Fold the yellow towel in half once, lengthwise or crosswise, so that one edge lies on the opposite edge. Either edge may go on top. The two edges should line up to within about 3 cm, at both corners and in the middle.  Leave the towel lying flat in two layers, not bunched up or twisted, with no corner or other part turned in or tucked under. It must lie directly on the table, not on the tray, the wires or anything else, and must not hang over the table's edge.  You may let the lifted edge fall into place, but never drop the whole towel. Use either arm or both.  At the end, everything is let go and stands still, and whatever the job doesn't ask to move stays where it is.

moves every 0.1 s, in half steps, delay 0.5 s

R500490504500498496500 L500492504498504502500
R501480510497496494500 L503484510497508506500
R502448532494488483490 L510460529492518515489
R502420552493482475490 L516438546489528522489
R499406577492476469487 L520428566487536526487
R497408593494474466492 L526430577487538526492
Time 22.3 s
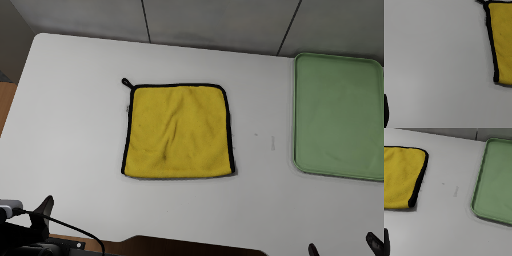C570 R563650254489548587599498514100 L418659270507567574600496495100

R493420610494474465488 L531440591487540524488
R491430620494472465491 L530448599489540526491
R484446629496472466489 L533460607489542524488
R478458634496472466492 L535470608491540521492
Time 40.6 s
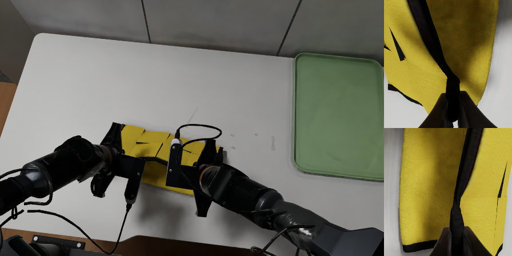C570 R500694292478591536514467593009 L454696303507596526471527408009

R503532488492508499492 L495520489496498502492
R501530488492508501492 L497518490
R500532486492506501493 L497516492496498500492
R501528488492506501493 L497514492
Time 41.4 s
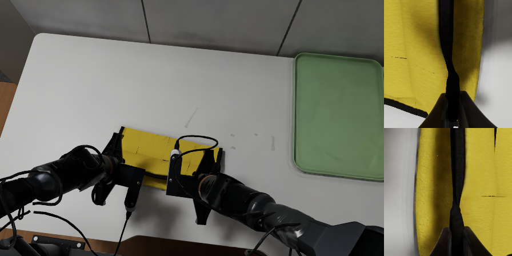C570 R500702288478592532513470594009 L453703300507597524470525408009

R499514494494508501493 L495504495
R499512494494508501493 L495504495
R499512494496508500493 L497504494
R499512494496508500493 L495504495
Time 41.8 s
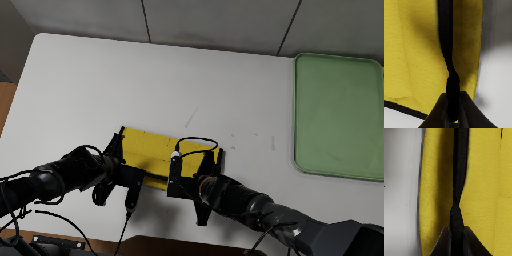C570 R500704288478592532512470595009 L453704300507597524469525408009

R499512494494508501493 L495504495
R501512494494506501493 L495504495
R501512494494506501493 L497504494
R499512494496506500493 L497504494
R499512494496506500493 L497504494
R499512494494506501493 L495504495
R499512494494506501493 L495504495
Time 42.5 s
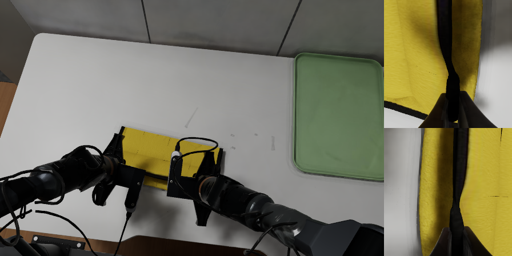C570 R500704288478592532513470595009 L453704300507597524469525408009

R499512494496506500493 L495504495
R499512494496506500493 L497504494
R499512494496506500493 L497504494
R499512494494506501493 L495502495
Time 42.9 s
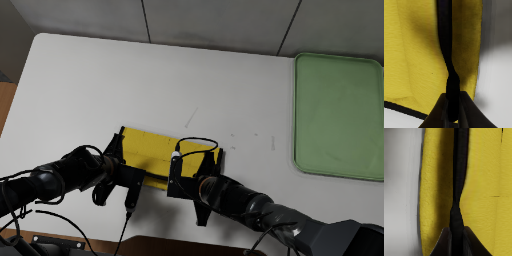C570 R500704288478592532513470595009 L453704300507597524469525408009

R499512494494508501493 L495502495
R499512494496506500493 L495502495
R499512494496506500493 L497502494
R499512494494508501493 L495502495
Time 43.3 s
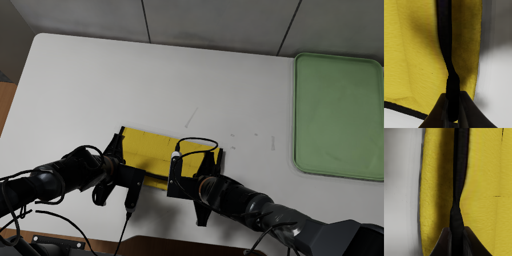C570 R500704288478592532513471595009 L453704300507597524469525408009

R499512494494506501493 L498502496
R499512494496506500493 L498502496
R499512494496506500523 L498502496498498502522
R499512494496506500523 L498502496498498502522
R499510494496506500515 L498502496498500502515
R498510496496504500500
R500510496496504500500 L502496504
R500510496 L504496503
R497508494 L504494503
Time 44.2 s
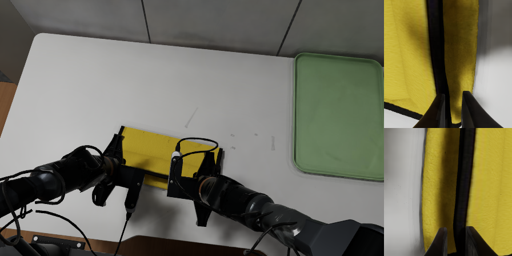C570 R500704287478592532514471595022 L452705299507597523470524408021

R499482494496504500511 L502468504502500500511
R501456494496504500511 L501442506502500500511
R513422492496504502505 L491406509504502498505
R519396494 L482384516
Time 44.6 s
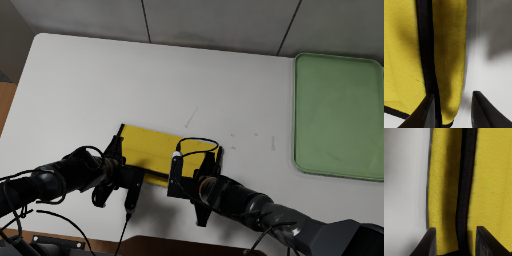C570 R500704287479592532514471595030 L452705299506597522470523407029

R549388488 L450378520
R574390483 L424382523
R557430485 L443418515
R529472486 L475454507
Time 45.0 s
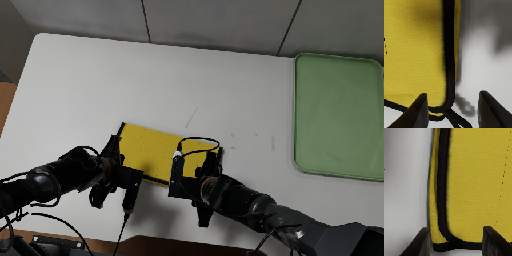C570 R502701287480593531514472595040 L451701298505597522470522407039

R507498489 L499476504
R499504492 L503482510
R497502494 L505482509
R498502496 L505482511
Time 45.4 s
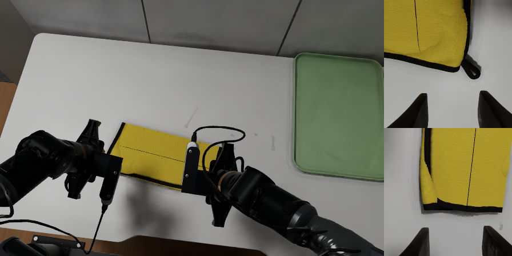C570 R511680286478592532515471594040 L440683301505597522470522407039

R498502496 L505482511
R498502496 L505482511
R496502497 L505482511
R495502495 L505482511
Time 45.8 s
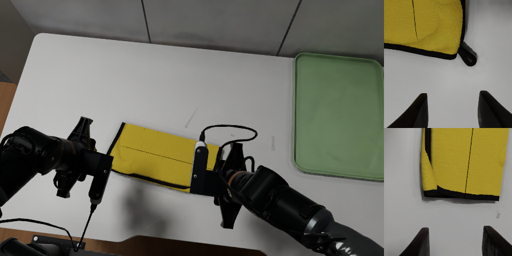C570 R512680285479593531515471595040 L440682300506598521469521407039

R498502496 L503484508
R498500496 L500490504
R498500496 L500496500
R498502496
R498500496
R498500496
R498502498
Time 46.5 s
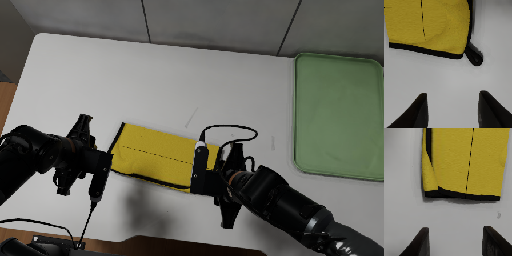C570 R512680285479593531515472595040 L441680302507597523469524408039

R498500496
R498500496
R498500498
R498502498
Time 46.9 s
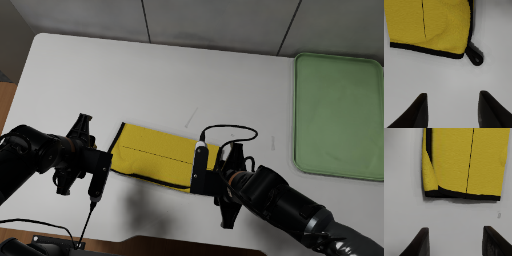C570 R512680285479593531515472595040 L441680302507597523469524408039

R498500498
R498500496
R498500496
R498500498
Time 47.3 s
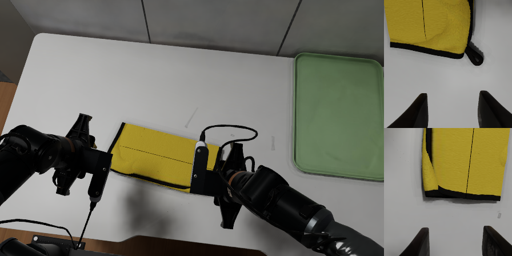C570 R512680285479593531515472595040 L441680302507597523469524408039

R498502496
R496500497
R498500496
R498500498
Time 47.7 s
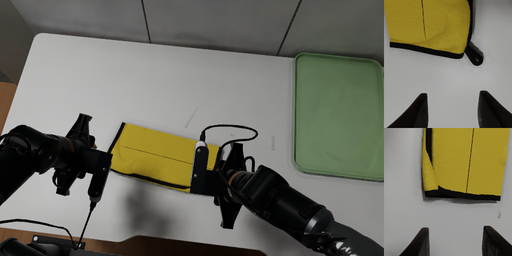C570 R512680285479593531515472595040 L440680302507597523469524408039

R496500499
R496500497
R498500496
R496500499
R496500499
R498500496
done
